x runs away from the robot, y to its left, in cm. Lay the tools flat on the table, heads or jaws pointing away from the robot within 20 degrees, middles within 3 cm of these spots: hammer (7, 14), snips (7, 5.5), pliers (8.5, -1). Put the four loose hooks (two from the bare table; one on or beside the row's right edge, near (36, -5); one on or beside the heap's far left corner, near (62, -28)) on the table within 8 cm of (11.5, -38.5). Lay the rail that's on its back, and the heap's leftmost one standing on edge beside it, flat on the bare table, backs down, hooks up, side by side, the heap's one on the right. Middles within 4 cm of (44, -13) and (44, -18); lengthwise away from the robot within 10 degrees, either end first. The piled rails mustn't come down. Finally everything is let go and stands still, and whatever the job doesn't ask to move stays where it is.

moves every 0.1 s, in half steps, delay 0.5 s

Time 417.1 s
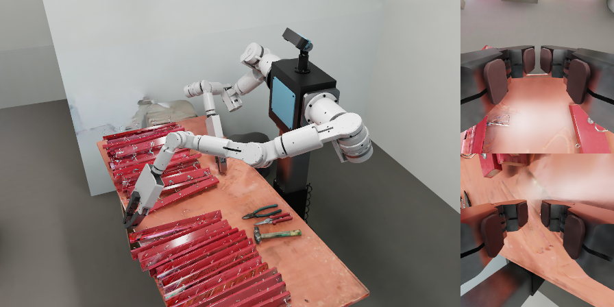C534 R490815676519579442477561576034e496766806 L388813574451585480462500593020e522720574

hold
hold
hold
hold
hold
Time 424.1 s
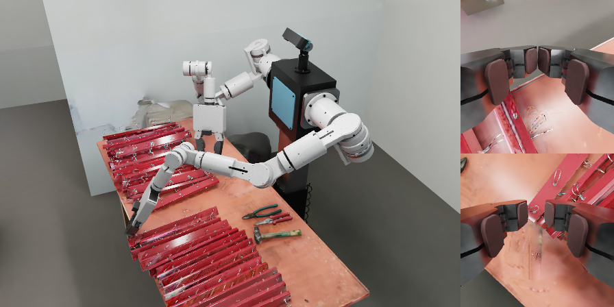C534 R474787653498594466409512539038e466743744 L390817567450587502505500600019e526728551

R475500487504492508500e508500477 L501500496
R479500488502494507500e511506476
R484500486500494506500 L501500496
R478500486502492507500 L499500496
R476502485504492508500 L499500496
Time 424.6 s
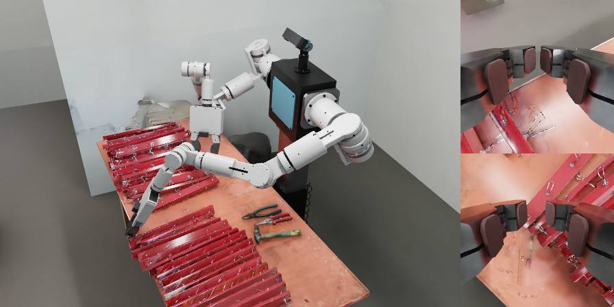C534 R469787649494594467406506533040e468743739 L391817567450587502505500600020e527728550

R476502485504494508500e507498481 L501500498
R478500486504492508500e509502480 L501500496
R480500484502492507500 L500500494
R479502486502494507500 L501500496
R477500487502494507500 L501500496
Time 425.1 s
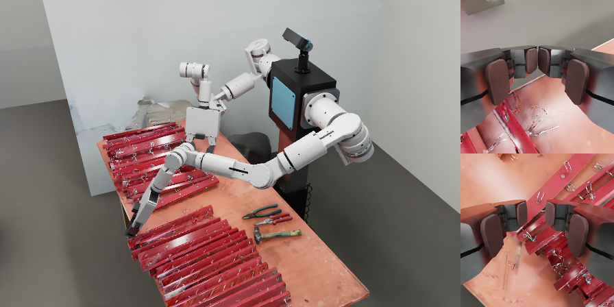C534 R462788646490595469404498526040e468742736 L391817566450587502505500600019e527728549

R477500487502492507500 L499500496
R475502487502492507500e507500486 L499500496
R475502487504494508500e509502482 L501500496
R480500484502494507500 L501500496
R478502486502492507500 L501500496
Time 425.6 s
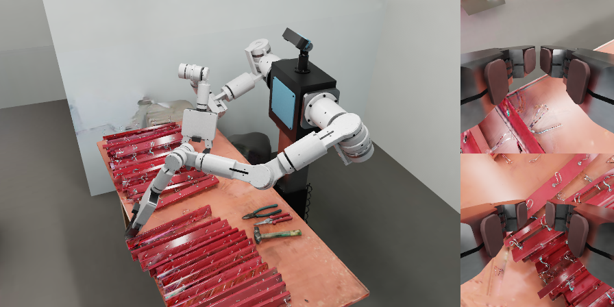C534 R456788642485594471402491520040e469740732 L391817564450587502505501600020e527728549

R479502488502492507500 L501500496
R479500488504494508500 L499500496
R477500487504494508500e506498483 L499500496
R476502485504492508500e507502486 L501500496
R479502482502492507500 L501500496
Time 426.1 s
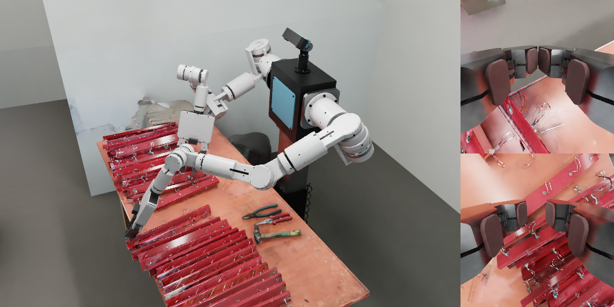C534 R450789639481594471402484513041e470739729 L391817563450586502505500600019e527728548

R478502486502492507500 L500500494
R475500487502492507500 L500500494
R479500488502494507500 L501500496
R479500488502494507500 L501500496
R477502487504492508505 L502500494
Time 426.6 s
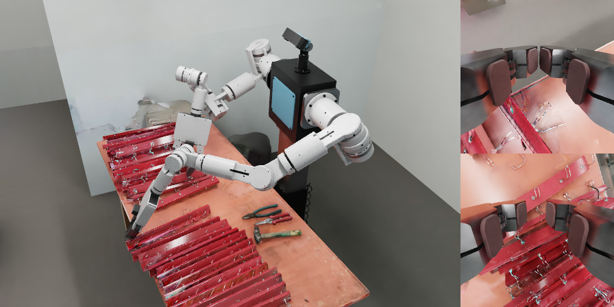C534 R443789635476593473403476505041e470737727 L391817563450586502505501600019e527728547

R475502487504492508500 L502500494
R475500487504494508500 L499502496
R475502487502494507500 L499500496
R476502485502492507500 L501500496
R479502488502492507500 L501500496
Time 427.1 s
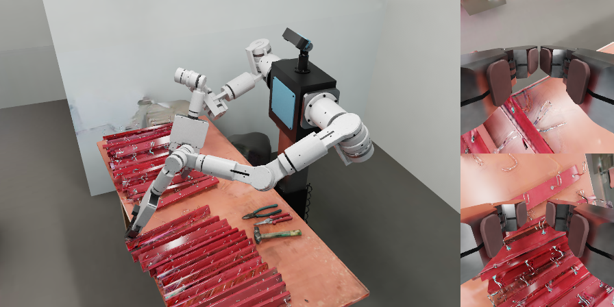C534 R438789632472592472405470498042e470736727 L391817562450586502505501600019e528728547

R479502488504494508500
R476502489504494508500
R475504487502492507500
R475504487502492507500
R476504489504492508500
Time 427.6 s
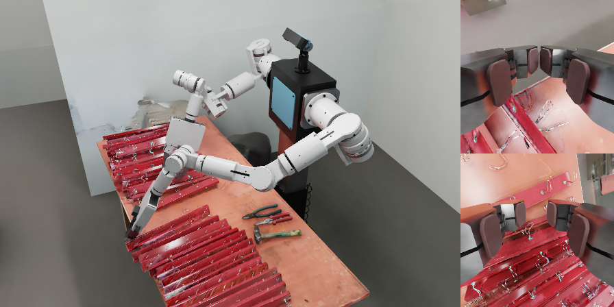C534 R431790628468591472407464490044e469734725 L391816561450586502505501600020e528728546

R476504489503492510500
R480504491502494507500
R480508491
R476510489501498503500
R476510491
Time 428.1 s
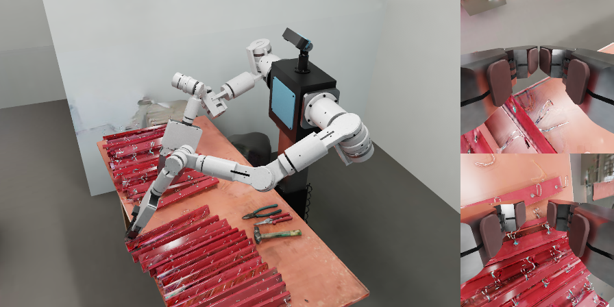C534 R425791625463589472411458483044e469733725 L391816561450586502505501600020e528728546

R476510491
R476510491499498502500
R478510490
R477510492502498501500
R481508493
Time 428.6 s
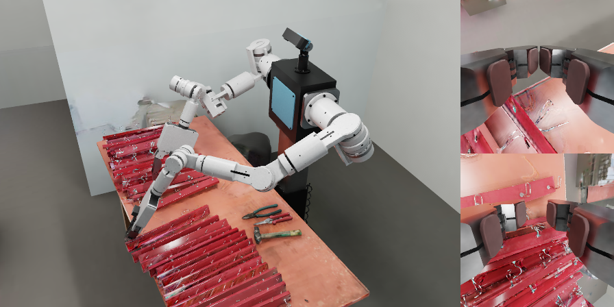C534 R419793622460587472414454479044e469732724 L391816561450586502505501600020e528728546

R486508493
R486510493
R485510495
R487510495
R487508495
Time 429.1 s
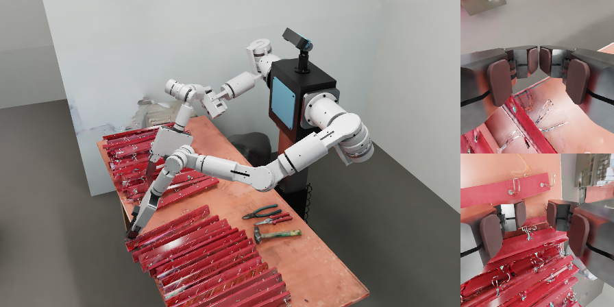C534 R412796621459587473415453477044e470732723 L391816561450586502505501600020e528728546

R489506496
R491506497
R491506497
R492506497
R494504498
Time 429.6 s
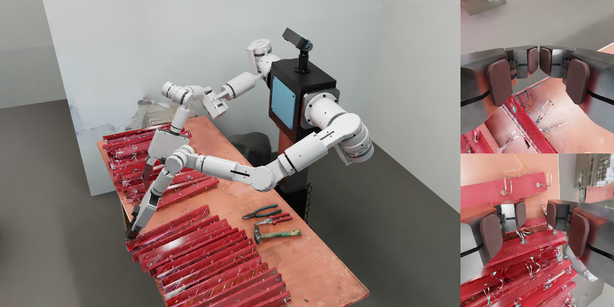C534 R408798619459587473415453477044e470732722 L391816561450586502505501600020e528728546

R494504498
R495504496
R494504498
R494504498
R494502498
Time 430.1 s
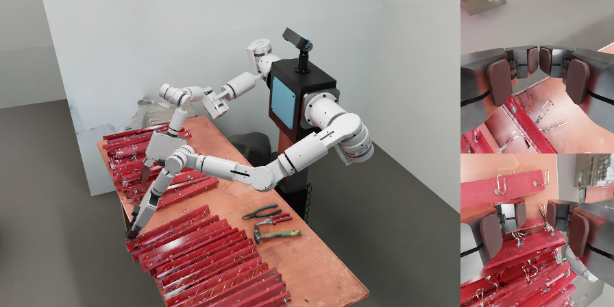C534 R406800618459587473415453477044e471732721 L391816561450586502505501600020e528728546

R496502499
R497502497
R496502499
R496502499
R496502499
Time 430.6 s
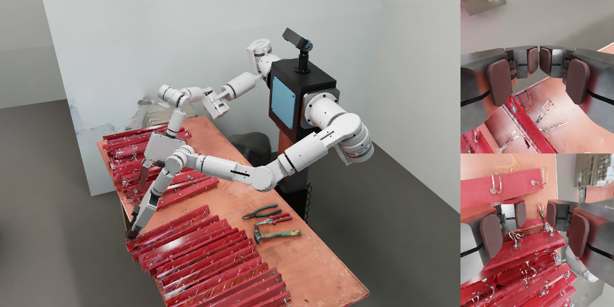C534 R404801618459587473415453477044e471732720 L391816561450586502505501600020e528728546

R497502497
R497502497
R499502497
R496502499
R496502499
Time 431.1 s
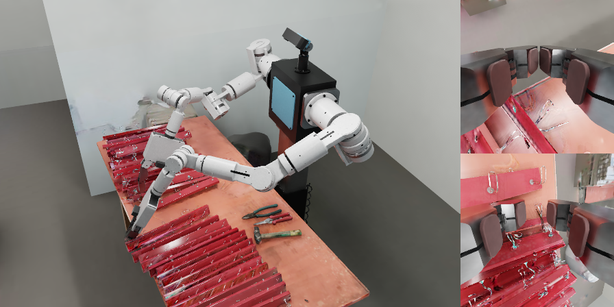C534 R403802618459587473415453477044e472732720 L391816561450586502505501600020e528728546

hold
hold
hold
hold
R492508499499500502489 L499494504
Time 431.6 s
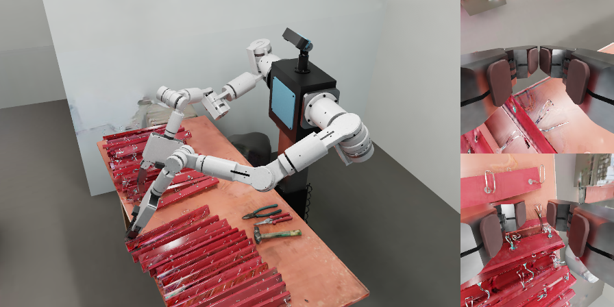C534 R402802617459587473415453477044e472732719 L391816561450586502505501600020e528728546

R486518497499500502489 L497486508501496498500
R485524499500500500505 L496482511
R485524499e494490504 L495482513501498498500
R487522500e494490504 L497486509503496499500
R487516502 L500478506503496497500
R494512500 L502472505501496496500
R497508497 L501468504501496498500
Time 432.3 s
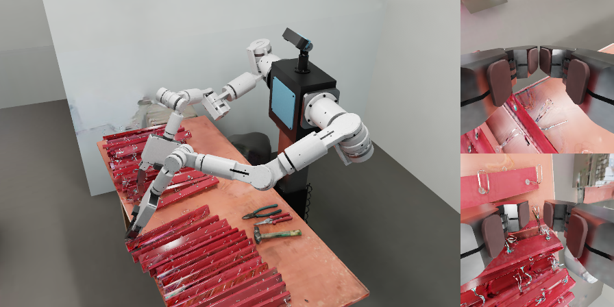C534 R400804616459587472415452477031e472733719 L392815561451587501504500600020e527727547

R497508497 L502470505501496496500
R497510497 L502470505503494497500
R497510497 L500468506503494499500
R496508499 L502470505501496498500
R496506499 L501474503501496498500
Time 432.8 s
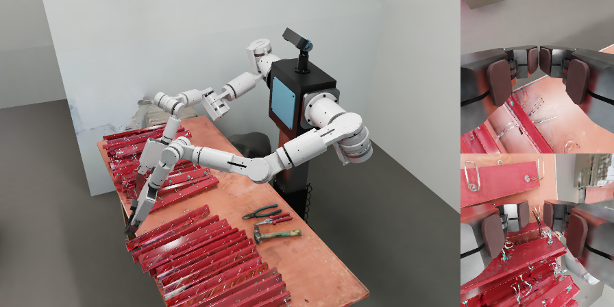C534 R398809616459587472415452477032e472732719 L392810562453588501500499600020e525721550

R496506499 L511482506501496496500
R499504497 L519488511503496497500
R498504499 L522488514503494497500
R498504499 L523490513501494496500
R498504499 L524490511501496496500
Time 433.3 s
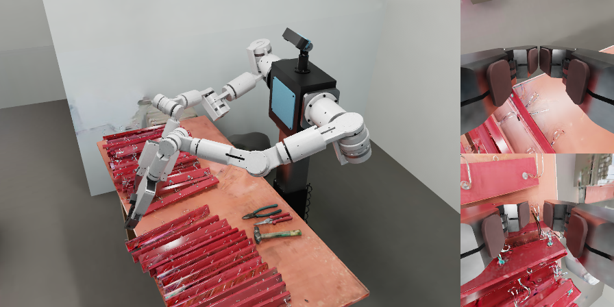C534 R397811615459587472415452477032e472732719 L392803563455589500495497600020e523715553

R499504497 L523488513503496497500
R499504497 L522490510503494497500
L514494509
R500502500500500500491 L516496510501498498500
R500500500500500500489 L524498511501496496500
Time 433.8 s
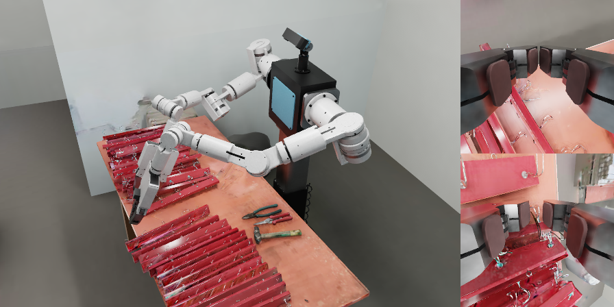C534 R396812615459587472415452477031e472732718 L398799567458591501490495599020e523715552

L526498511501496496500
R500502500 L525500513501496498500
L525500513501496498500
L525500513503496497500
L526498511503496497500
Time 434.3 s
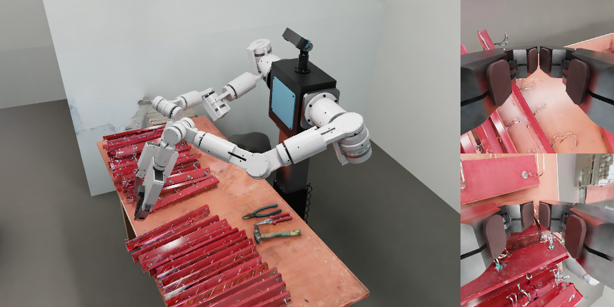C534 R396813615459587472415452477020e473732718 L403797570461592501486493599020e524717550

L523500508501496498500
R498502499500500500496 L519500511501496498500
R498502499500500500495 L523498513501496496500
L525498513501496496500
L525498513503496499500
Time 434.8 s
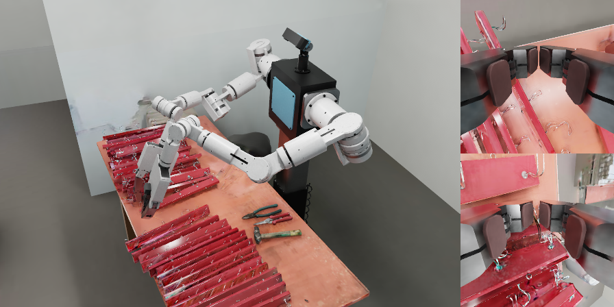C534 R396813615459587472415452477021e473732718 L410797572463593500482493598020e525721549

L526500511503496499500
L526500511501496496500
L525498513501496496500
L521498512
L521500512501496498500
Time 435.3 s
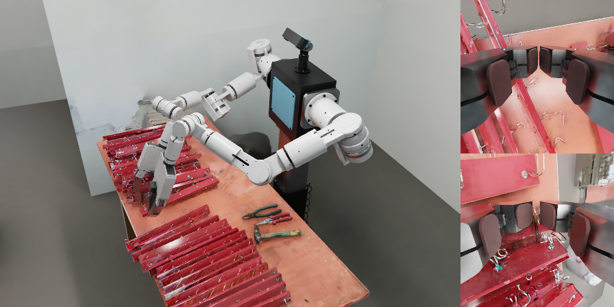C534 R396813615459587472415452477015e473732718 L416797575466594500477492597020e526723548

L522500514503494497500
L524500515503496497500
L524500515501496496500
L524500515501496496500
L524500515503496497500
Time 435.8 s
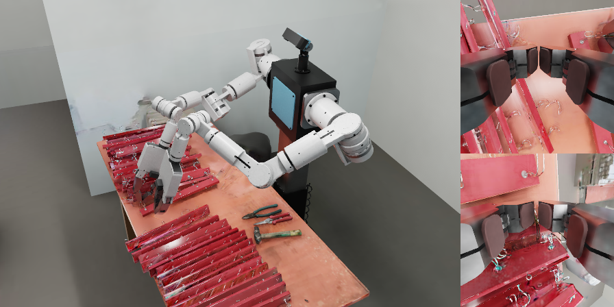C534 R396813615459587472415452477015e473732718 L423796578468595500473491596020e527726548

L524500515503496497500
L521500514
L518500515501496498500e499498496
L519502518501494496500e499496497
L521502518
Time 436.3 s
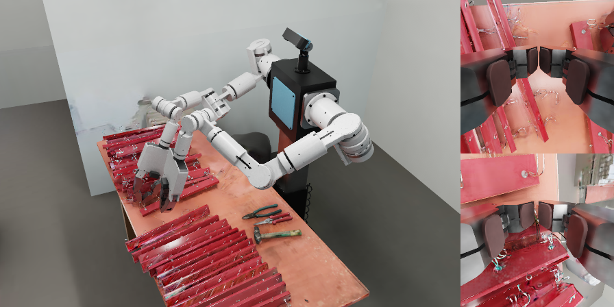C534 R396813615459587472415452477015e473732718 L429797581471596500468490594020e527728549

L520502520501496498500
L520502520501496496500
L520502520503496497500
L520502520503496497500
L517502519
